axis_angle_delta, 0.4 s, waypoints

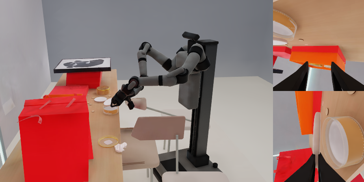R 520 -94 86, 96 1 -28, -28 0 -96, 4. L 599 94 132, 44 -51 -74, 62 77 -16, 35. Camera 992 1643 804, -32 -88 -34, -94 34 0

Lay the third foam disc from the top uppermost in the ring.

right position: -0.4 1.2 -0.2; rotation: -0.06 0.10 0.99 2.8; gripper: 0.4
left gripper: 3.6
